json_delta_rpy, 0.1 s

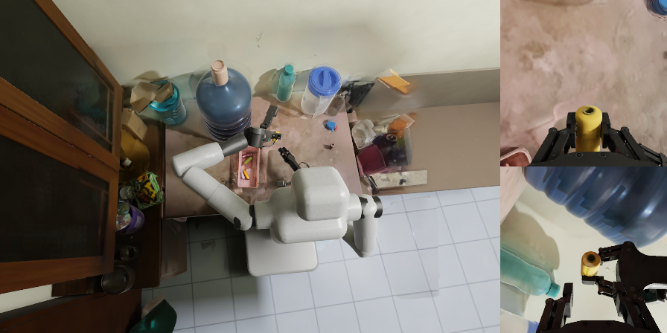R 348 12 173, 86 51 6, -35 50 79, 42. L 428 36 191, 37 -45 -81, -48 -84 25, 23. Camera -104 215 1419, 29 -3 -96, -8 -100 0

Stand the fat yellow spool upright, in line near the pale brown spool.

{"right": {"position": {"x": 1.7, "y": 1.0, "z": 0.7}, "grip": 0.58}, "left": {"position": {"x": -0.1, "y": 0.1, "z": -1.2}, "grip": 0.18}}
